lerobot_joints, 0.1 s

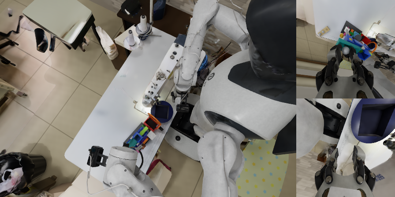R joints 3 -73 -24 -118 -15 -8 60, 176 28 129, -16 20 -97, 91 41 -7, 45. L joints 40 19 -56 -122 -19 38 -81, 287 432 361, 13 4 -99, 33 -95 0, 22. Camera 237 308 1017, 12 -21 -97, -87 -50 0
{"right_j1.pos": 3.3, "right_j2.pos": -73.1, "right_j3.pos": -24.0, "right_j4.pos": -118.4, "right_j5.pos": -15.2, "right_j6.pos": -8.2, "right_j7.pos": 59.7, "right_grip.pos": 38, "left_j1.pos": 39.6, "left_j2.pos": 19.0, "left_j3.pos": -55.9, "left_j4.pos": -122.0, "left_j5.pos": -19.4, "left_j6.pos": 38.1, "left_j7.pos": -81.3, "left_grip.pos": 18}

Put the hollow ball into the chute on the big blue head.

{"right_j1.pos": 3.3, "right_j2.pos": -73.1, "right_j3.pos": -24.0, "right_j4.pos": -118.4, "right_j5.pos": -15.2, "right_j6.pos": -8.2, "right_j7.pos": 59.7, "right_grip.pos": 38, "left_j1.pos": 39.6, "left_j2.pos": 19.0, "left_j3.pos": -55.9, "left_j4.pos": -122.0, "left_j5.pos": -19.4, "left_j6.pos": 38.0, "left_j7.pos": -81.3, "left_grip.pos": 29}
